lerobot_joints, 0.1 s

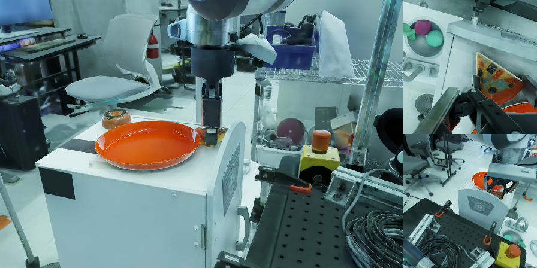R joints 45 10 -53 -145 16 151 -41, 452 -78 14, 0 0 -100, -35 94 0, 55. Camera 242 476 278, 35 -84 -41, -92 -38 0
{"j1.pos": 45.3, "j2.pos": 9.9, "j3.pos": -53.0, "j4.pos": -145.4, "j5.pos": 16.1, "j6.pos": 151.1, "j7.pos": -41.3, "grip.pos": 62}

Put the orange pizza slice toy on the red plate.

{"j1.pos": 46.1, "j2.pos": 8.8, "j3.pos": -54.7, "j4.pos": -145.8, "j5.pos": 13.7, "j6.pos": 150.6, "j7.pos": -40.2, "grip.pos": 18}
